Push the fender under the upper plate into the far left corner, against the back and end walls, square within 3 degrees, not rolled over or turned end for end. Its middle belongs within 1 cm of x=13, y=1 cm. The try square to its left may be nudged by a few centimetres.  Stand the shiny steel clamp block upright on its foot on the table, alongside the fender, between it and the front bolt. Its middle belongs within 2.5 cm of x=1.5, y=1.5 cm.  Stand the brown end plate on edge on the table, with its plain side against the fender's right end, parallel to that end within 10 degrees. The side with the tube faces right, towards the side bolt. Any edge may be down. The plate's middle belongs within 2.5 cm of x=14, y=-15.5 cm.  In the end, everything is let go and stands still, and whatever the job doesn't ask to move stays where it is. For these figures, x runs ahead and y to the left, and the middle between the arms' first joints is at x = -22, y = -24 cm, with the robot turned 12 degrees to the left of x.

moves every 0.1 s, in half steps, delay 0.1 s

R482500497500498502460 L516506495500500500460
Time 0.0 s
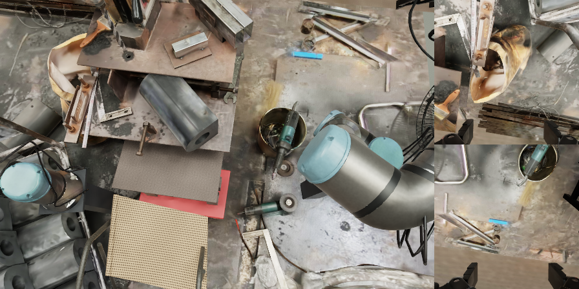C572 R633652399496588547400499493088 L331654378496588547400500491087

R464502493500498506460 L531512490500500500460
R413504485499494514460 L574530475498500500460
R365508478498490522490 L611548462
R322510471500488528460 L648562449498498500460
R292512464499486534460 L673574441498498500460
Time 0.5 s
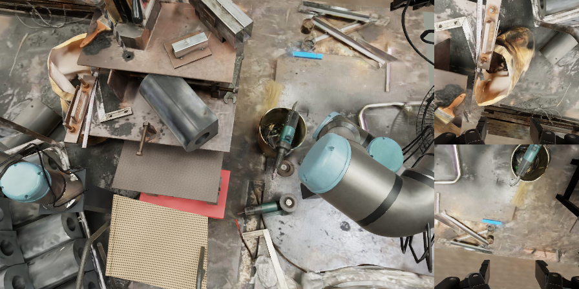C572 R622653398489588547401493490048 L341658375496588546400500491046

R276512459499484536460 L685580436498498500460
R267512456499484538460 L693582434500500500460
R263510456499482538463 L698584433500500500466
R261510456499482538477 L700584431500500500481
R261510454497482538490 L700584431500500500492
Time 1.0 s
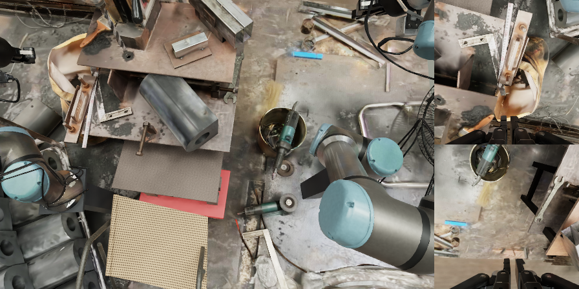C572 R588654392469584545405474482008 L370670365496589545400500491006

R259512454497482540493 L700584429498498500493
R265512456497482538500 L702584429
R271512457497484538500 L702586427
R310510462498486532500 L698584431
R348508468498490526500 L692582432
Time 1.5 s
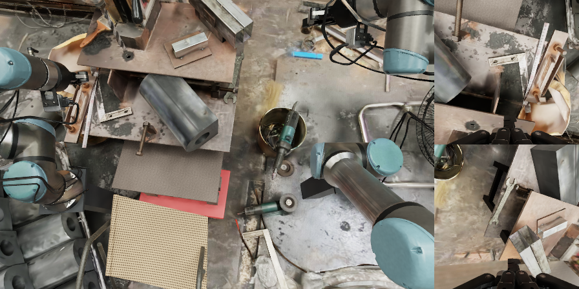C572 R556656387451577541413458475000 L398682356496590544401500490000

R399506476499492516500 L659568444
R439504485499496510500 L628554453498500500500
R467502491 L583536468
R484502497 L550522480
R492502499 L527510490
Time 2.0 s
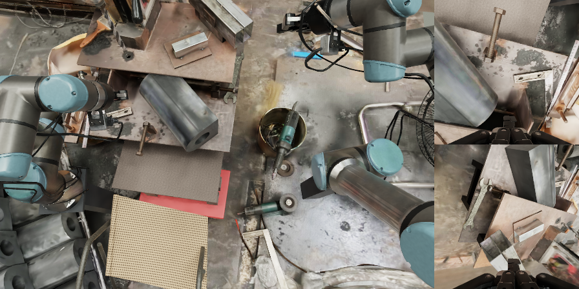C572 R540656384443572539418450472000 L421692348496590544401500490000

L514504495
L508502499
L504500498
hold
hold
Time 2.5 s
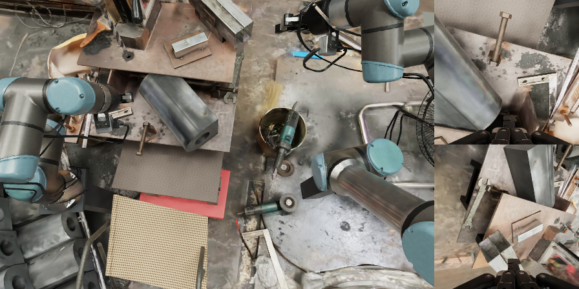C572 R540657384442572539418450472000 L423692347496590543401500490000

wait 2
L504506496502508506500
L511512491503518510500
L528528478506538523500
L542542469510556533500
L553554460513572541500
L562562454513582545500
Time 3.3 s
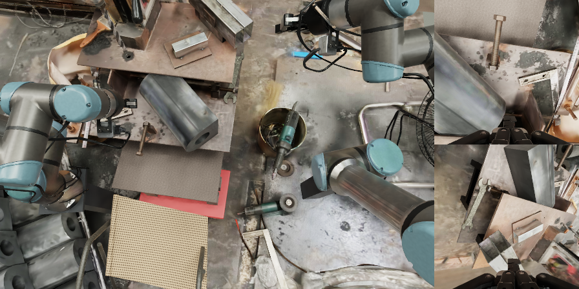C572 R540657384443572539418450472000 L426695345495589546400493503000

L566564451514586547500
L568566449514588549500
L570568447514590549500
L570568447514590551500
L570568447514592551500
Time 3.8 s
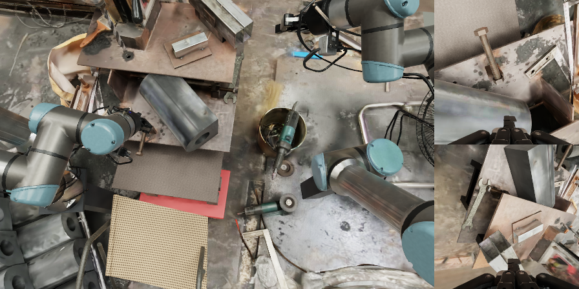C572 R540657384443572539418450472000 L437705337497584555419466547000

L570568447514592551500
L570568447514592551500
L570568447514590549500
L568568447514590549500
L568568447516590549500
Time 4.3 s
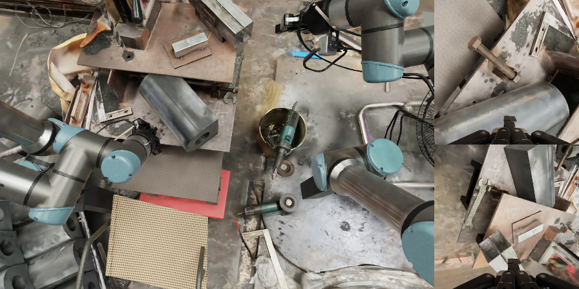C572 R540657384443572539418450472000 L447714329503580560456447572000

L564570453516590549500
L561572456516592551500
L556598470511570539500
L552622482508548527500
L539626493505526514500
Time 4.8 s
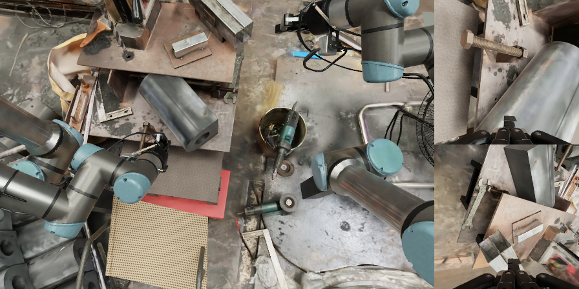C572 R540657384443572539418450472000 L457725322511577563505436577000

L526620500503512508500
L512600503502506504500
L504582502
L500556502
L498536502
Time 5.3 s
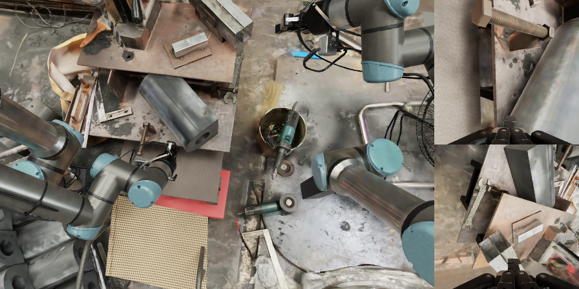C572 R540657384443572539418450472000 L461742321513576563515436575000

L498520502
L498510502
L498506502
hold
hold
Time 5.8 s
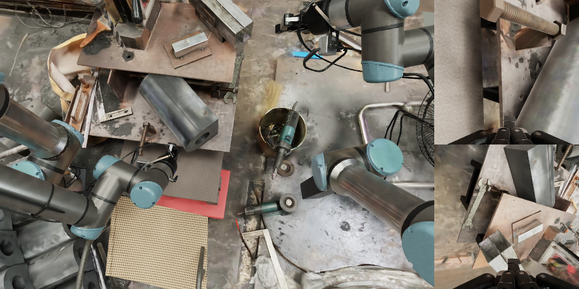C572 R540657384443572539418450472000 L461745322513576563515436575000

hold
L500496502
L500496500
hold
hold
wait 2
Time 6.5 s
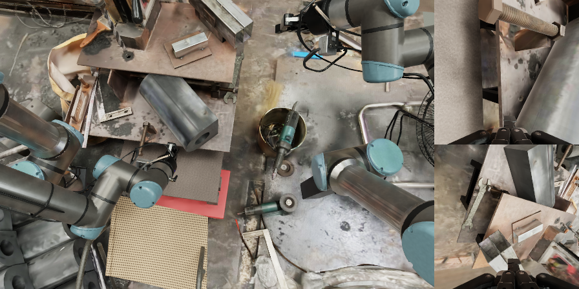C572 R540657384443572539418450472000 L460745322513576563515435575000

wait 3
L508504505
L513504509
L519504513
L521502516
L517498515
L515496513
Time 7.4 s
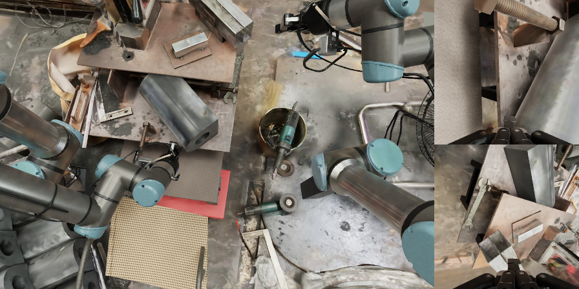C572 R540657384443572539418450472000 L463745323513576563515436575000

L513494511
L511492511
L511492509500498500500
L513492511
L517490511500496500500
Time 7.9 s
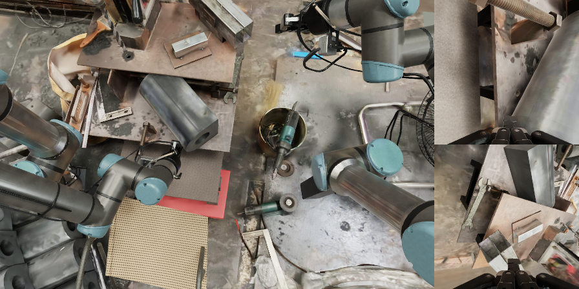C572 R540657384443572539418450472000 L464745324513577563515436575000

L519490513
L521488514500494500500
L523488516500494500500
L525488516500494498500
L527488516500492498500
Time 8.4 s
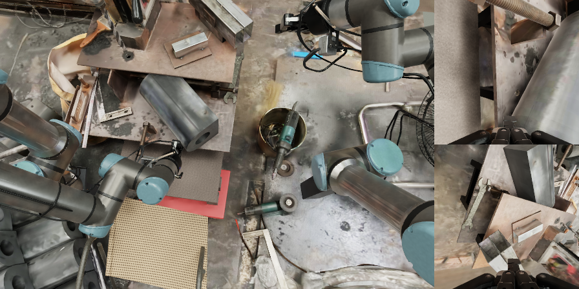C572 R540657384443572539418450472000 L464744324512577563515436576000

L529488518502492498500
L531488518502492498500
L531488520502492498500
L535488521502490498500
L536488523502490498500
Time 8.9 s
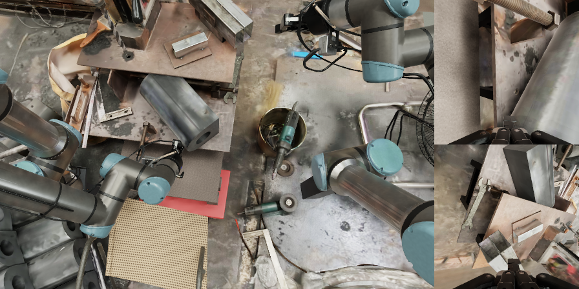C572 R540657384443572539418450472000 L465744324510577563514437576000

L500500500500500500500
hold
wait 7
L496508502
L494514502502502498500
L496512504
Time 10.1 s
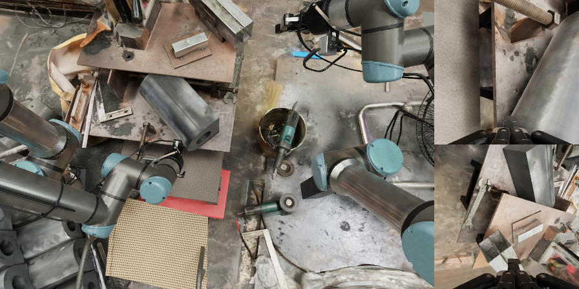C572 R540657384443572539418450472000 L465744324511577562514437576000

L498508506
L499506508
L503500508
L507496509502500498500
L509494509
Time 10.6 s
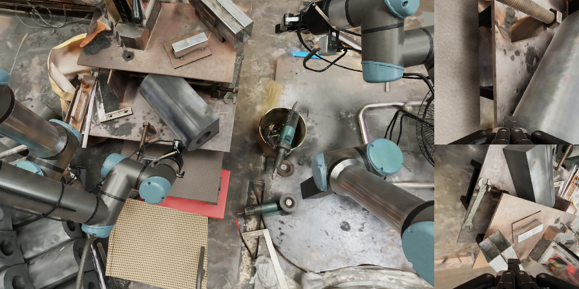C572 R540657384443572539418450472000 L465745324511577563514436576000

L511492511502496498500
L515492513
L517490513
L519490513502494498500
L500500500500500500500
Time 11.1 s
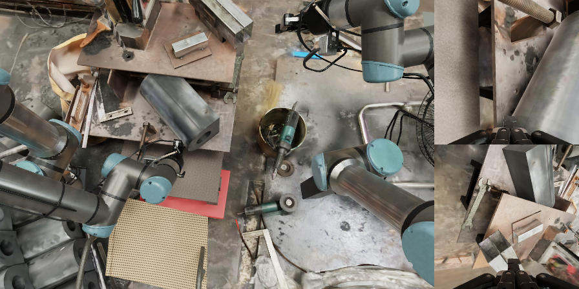C572 R540657384443572539418450472000 L465745324511577563514436576000

hold
L490496493
L490496493
L490498493
L492498495
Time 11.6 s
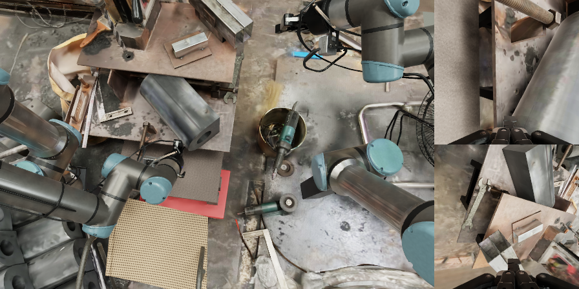C572 R540657384443572539418450472000 L465744324511577563514436576000

L494500498
L496500498
hold
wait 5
L500500500508490501500
L500502500516480501500
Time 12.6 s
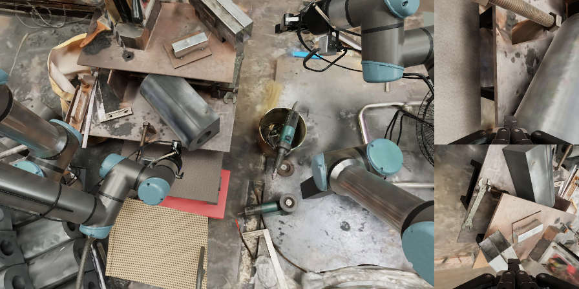C572 R540657384443572539418450472000 L464744323511577563514436576000

L502502498532462502500
L504502496544446503500
L504502496554436504500
L504502494560430503500
L504500494556436502500
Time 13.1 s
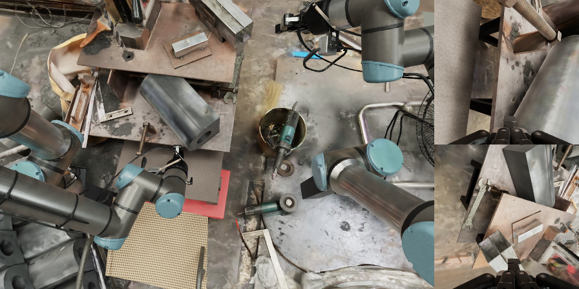C572 R540657384443572539418450472000 L464745323494566575500425566000

L504500494550444502500
L502500496536460501500
L502500498522474502500
L500500500512486501500
L500500500506492500500
